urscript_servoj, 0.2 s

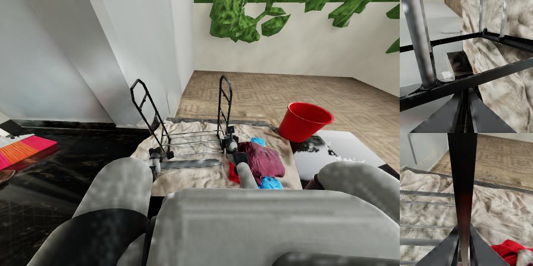R joints 22 1 -10 -112 -14 22 -4, 584 -109 207, 93 11 -34, 15 -99 8, 11. L joints 22 28 6 -99 -67 2 -1, 523 346 138, 93 12 -34, -34 -3 -94, 7. Torso joints 41. Base. Camera 62 61 758, 70 1 -71, 2 -100 1
servoj([0.3793, 0.0194, -0.1713, -1.9586, -0.2422, 0.3771, -0.0639]) # right
rq_move(224) # right
servoj([0.3867, 0.4938, 0.0994, -1.7270, -1.1727, 0.0355, -0.0210]) # left
rq_move(236) # left
set_torso([0.041])
set_base([0.000, 0.000, 0.0000])

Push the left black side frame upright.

rq_move(255) # right
servoj([0.3653, 0.4836, 0.0994, -1.7024, -1.1778, 0.0342, -0.0211]) # left
rq_move(237) # left
set_base([0.000, 0.000, -0.0002])
